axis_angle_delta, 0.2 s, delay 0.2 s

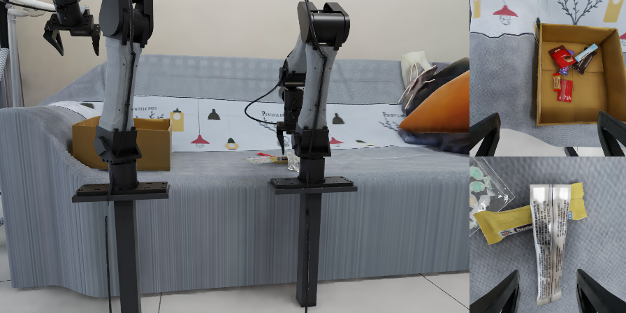R 230 -251 53, 15 -5 -99, -26 -97 1, 54. L 231 373 348, 64 2 -77, 5 -100 2, 90. Camera -790 80 226, 97 -14 -18, -14 -99 0

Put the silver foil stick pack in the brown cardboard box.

right position: 0.6 -0.4 -1.0; rotation: 0.04 -0.97 -0.25 1.5; gripper: 5.4
left position: 0.0 0.0 0.0; rotation: 0.78 -0.63 0.01 0.1; gripper: 9.0
